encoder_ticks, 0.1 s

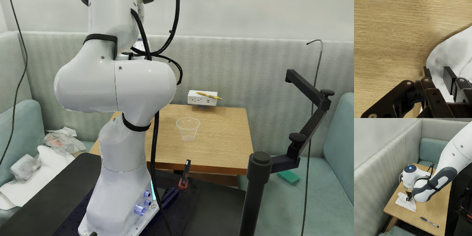R joints 27 42 -7 -112 6 154 0, 567 202 29, -1 -2 -100, -26 97 -2, 24. Camera -501 -299 679, 82 27 -50, 31 -95 0
2350,2522,1972,779,2116,3797,2051,24

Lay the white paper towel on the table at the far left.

2341,2522,1983,767,2129,3820,2048,44
